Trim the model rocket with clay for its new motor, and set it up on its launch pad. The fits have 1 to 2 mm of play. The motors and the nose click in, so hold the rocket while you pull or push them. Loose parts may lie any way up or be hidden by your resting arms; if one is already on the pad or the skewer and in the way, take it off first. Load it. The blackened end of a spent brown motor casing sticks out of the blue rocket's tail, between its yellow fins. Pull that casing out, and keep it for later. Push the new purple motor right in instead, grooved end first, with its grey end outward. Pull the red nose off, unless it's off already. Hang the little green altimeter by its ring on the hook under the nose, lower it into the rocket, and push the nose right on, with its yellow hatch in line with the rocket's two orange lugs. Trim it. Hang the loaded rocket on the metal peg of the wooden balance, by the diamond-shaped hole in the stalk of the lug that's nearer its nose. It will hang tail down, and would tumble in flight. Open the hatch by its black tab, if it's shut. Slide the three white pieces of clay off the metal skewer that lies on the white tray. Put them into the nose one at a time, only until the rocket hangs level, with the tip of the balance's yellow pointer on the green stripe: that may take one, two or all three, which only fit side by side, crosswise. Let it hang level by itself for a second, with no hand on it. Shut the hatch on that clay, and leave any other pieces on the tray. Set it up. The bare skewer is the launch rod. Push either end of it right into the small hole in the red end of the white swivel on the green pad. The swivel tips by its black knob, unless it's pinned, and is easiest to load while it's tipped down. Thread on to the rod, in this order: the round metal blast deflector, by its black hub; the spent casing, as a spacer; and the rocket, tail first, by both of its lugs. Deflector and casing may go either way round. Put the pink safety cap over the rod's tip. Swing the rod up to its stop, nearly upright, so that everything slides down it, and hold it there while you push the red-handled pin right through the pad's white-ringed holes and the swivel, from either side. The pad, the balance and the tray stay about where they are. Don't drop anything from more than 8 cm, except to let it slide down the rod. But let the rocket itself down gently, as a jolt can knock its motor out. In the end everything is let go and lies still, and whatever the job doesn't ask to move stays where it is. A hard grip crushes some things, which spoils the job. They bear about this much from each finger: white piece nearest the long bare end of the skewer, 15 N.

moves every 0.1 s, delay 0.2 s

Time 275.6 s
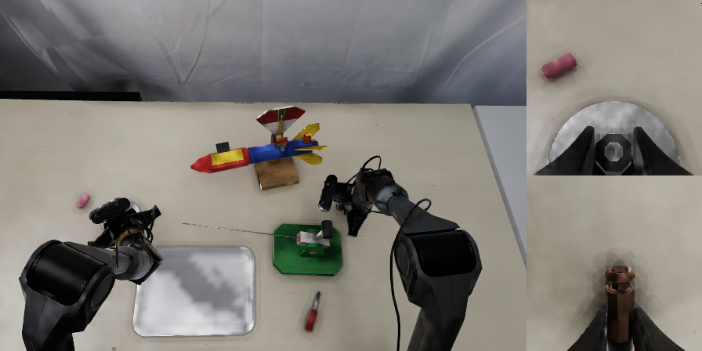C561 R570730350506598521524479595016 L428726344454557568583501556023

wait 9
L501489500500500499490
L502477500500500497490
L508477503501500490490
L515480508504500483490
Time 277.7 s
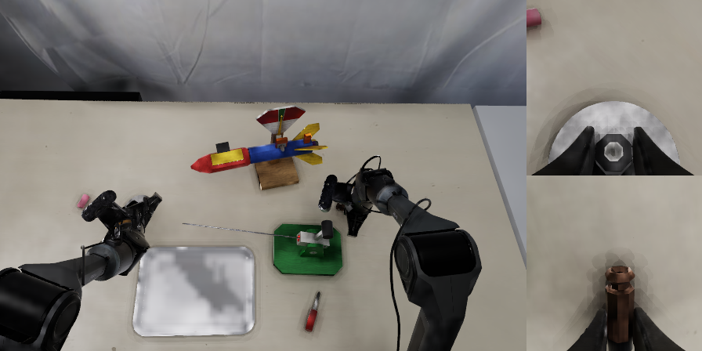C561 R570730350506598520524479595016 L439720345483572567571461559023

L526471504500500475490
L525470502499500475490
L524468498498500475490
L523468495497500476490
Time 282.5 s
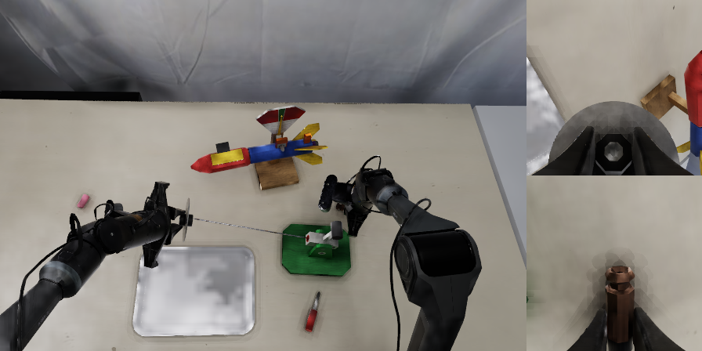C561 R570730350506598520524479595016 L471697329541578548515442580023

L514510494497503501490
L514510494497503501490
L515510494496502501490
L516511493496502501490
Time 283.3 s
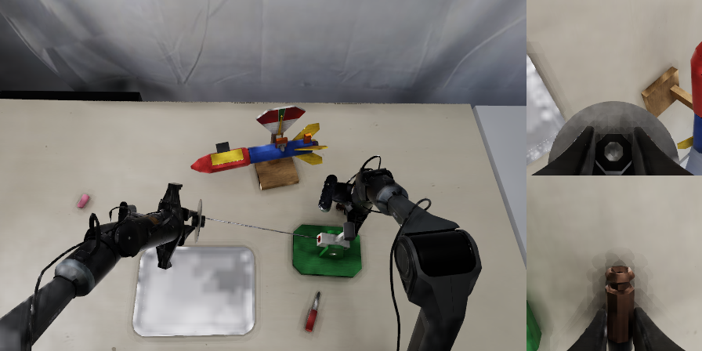C561 R570730350506598520524479595016 L477698329541578548515443581023

L507509494497503501490
L507509494497503501490
L507509494497503501490
L506508494497502501490
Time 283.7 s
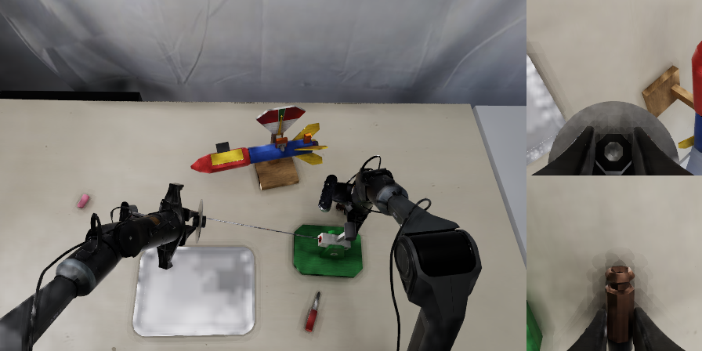C561 R570730350506598520524479595016 L477699329541578548515443580024

L504506495498502501490
L502504497
L500501498
L494497505
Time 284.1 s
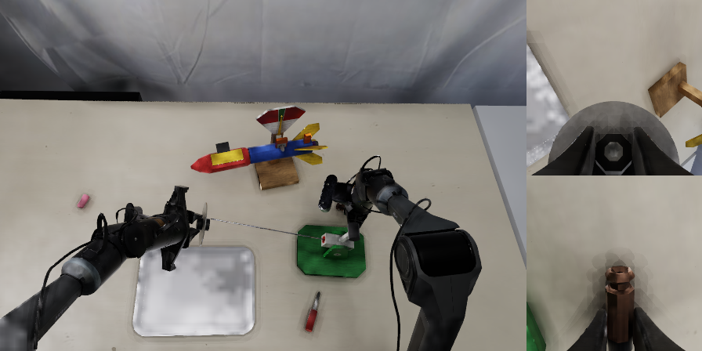C561 R570730350506598520524479595016 L480702326542580543519446582024

L493495507502497500490
L494496506502497500490
L495496505502497500490
L497496505
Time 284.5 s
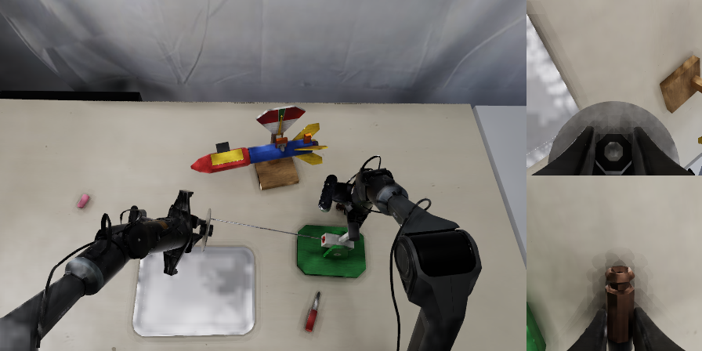C561 R570730350506598520524479595016 L480702326542580542519447582024

L498496504
L499497502
L500497501
hold
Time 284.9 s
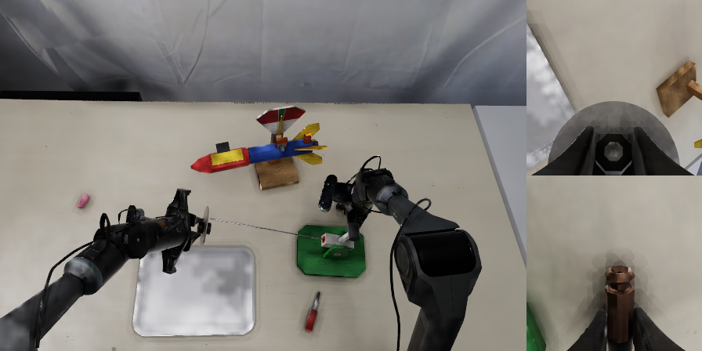C561 R570730350506598520524479595016 L479701327541580544518446582024

hold
hold
hold
R500491505 L492498502
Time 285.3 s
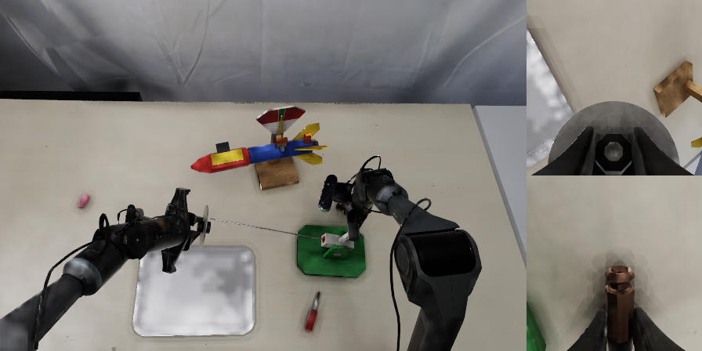C561 R570730350506598520524479595016 L479701327541580544518445582024

R500482509 L484496503
R500470513 L485492507500503500490
R500463515 L491490508498505500490
R500471510 L498492505498505500490
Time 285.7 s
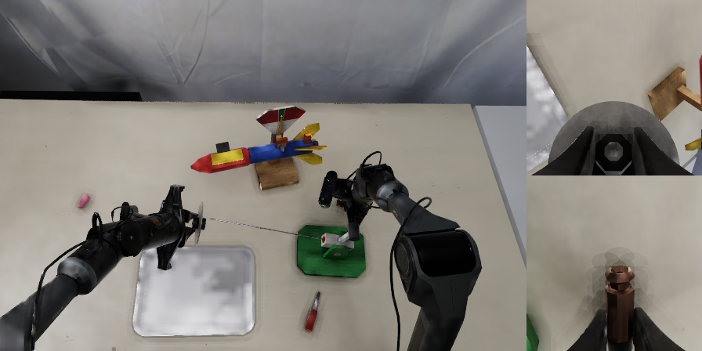C561 R569726353506598520524479595016 L475699329540579546517444581024

R498469506503498498490 L505496503498504499490
R496465504504496497490 L508502500497503500490
R494461505504495496490 L509504500497503500490
R489458502505493494490 L507504499497502500490
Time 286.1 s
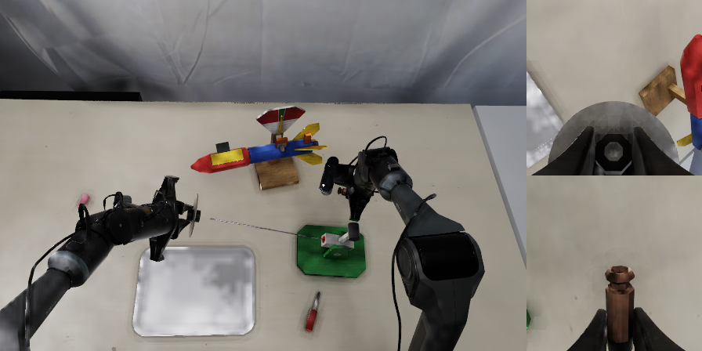C561 R569716356507597522523477595016 L474696332542578546519443580024

R485458497506492492490 L506505497497502500490
R484462495506492492490 L505505496497502500490
R478469492508493492490 L504505496497502500490
R472475488509493492490 L504505496497502500490
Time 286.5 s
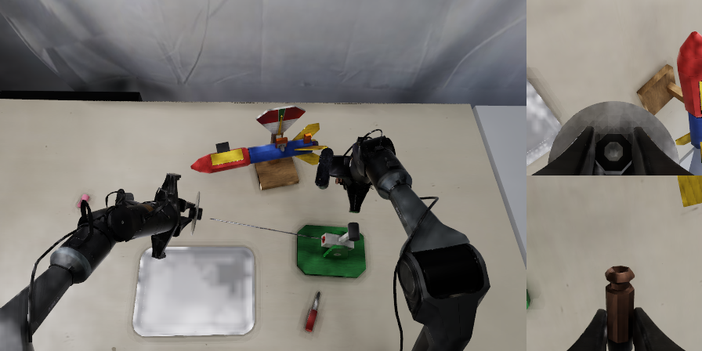C561 R563704356511595528512471595016 L475695332543578546520443580024

R470479485509494493490 L504505496497502500490
R467484483509493494490 L503504497
R466486483510493495490 L502502499
R466486482512492495490
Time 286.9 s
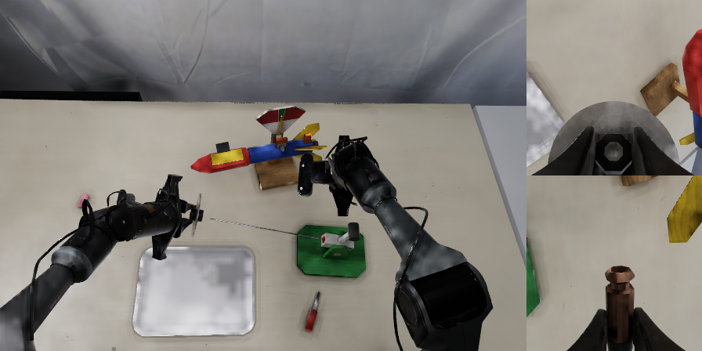C561 R553696351516592537501462593016 L475697332543579543521445581024

R477490489509494497490
R477490488510494499490
R474489485511493499490
R468487481512491499490
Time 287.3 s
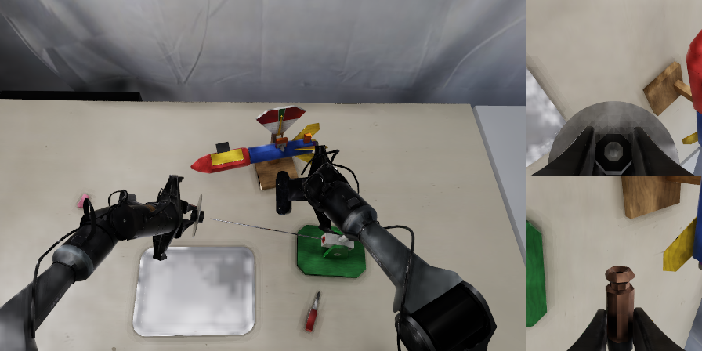C561 R543693345516587547492454588016 L476697332543579543521445581024

R475489487509493500490
R476490485509492502490
R474491482510491502490
R469491477511489502490
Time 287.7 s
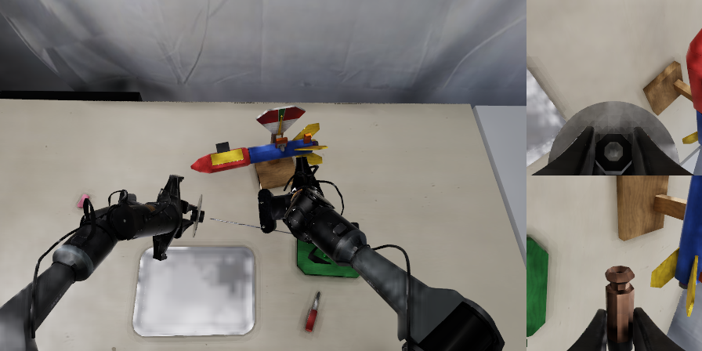C561 R534689339513582556484445582016 L476697332543579543521445581024

R477493484508492502490
R477493483508492503490
R475494479508491504490
R470494474510489505490
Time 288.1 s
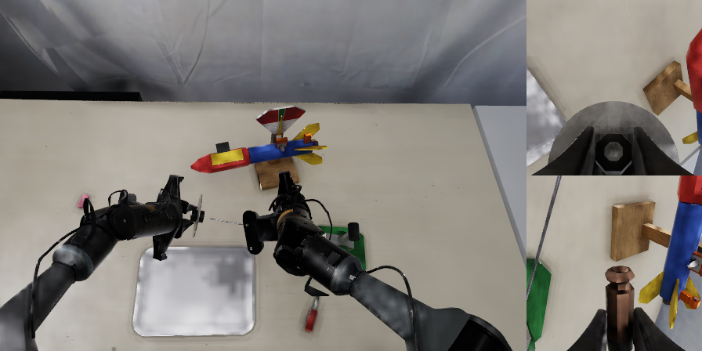C561 R526687332506576565477438575016 L476697332543579543521445581024

R468495471509488506490
R468496470509488506490
R468498469508487506490
R479498479506491505490
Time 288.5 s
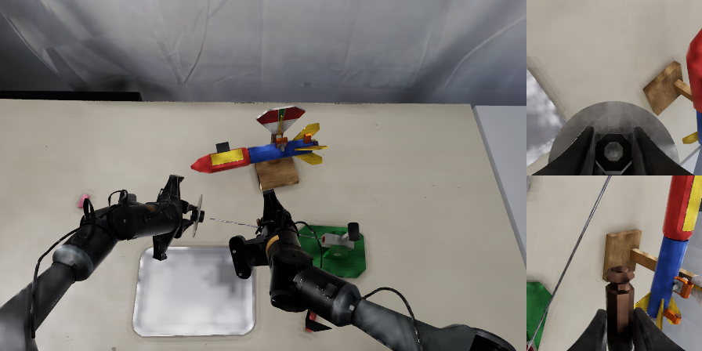C561 R516685323494570571471430566016 L476697332543579543521445581024

R480499477505491506490
R479500473504490507490
R477501469504488507490
R481501475503490506490
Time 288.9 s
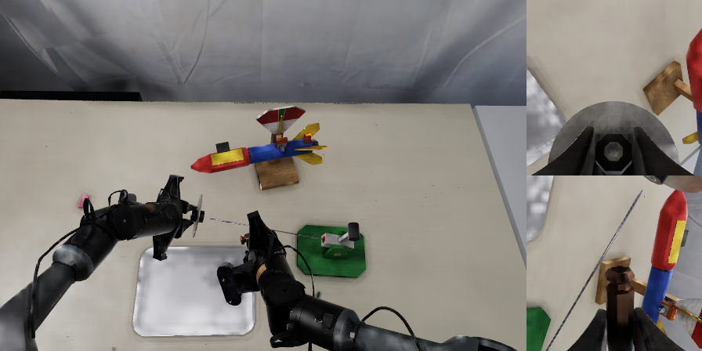C561 R509685314482565574468425558016 L476697332543579543521445581024

R485501478502491505490
R488501480502492505490
R489501481502493504490
R491501483501494504490
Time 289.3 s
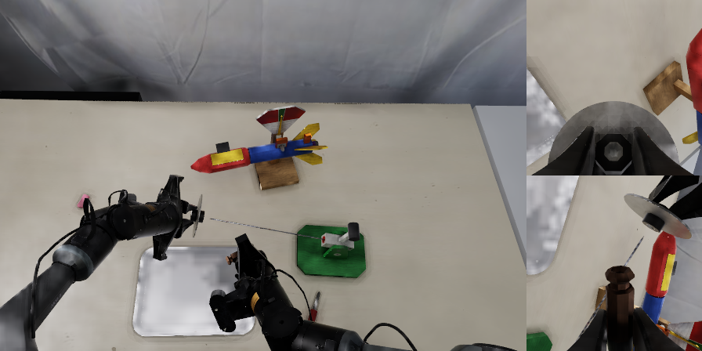C561 R503686306471561574467421552016 L476697332543579543521445581024

R493501487501495503490
R494501489500495503490
R495501490500496503490
R495501490500496502490
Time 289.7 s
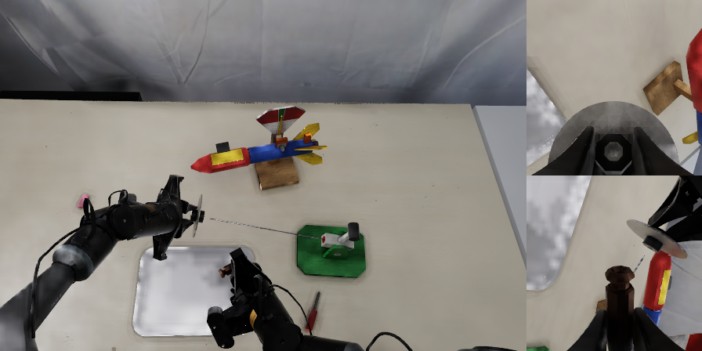C561 R500686301465559573466420550016 L476697332543579543521445581024

R496501491501496502490
R496501491501496502490
R498501494500497502490
R499501496
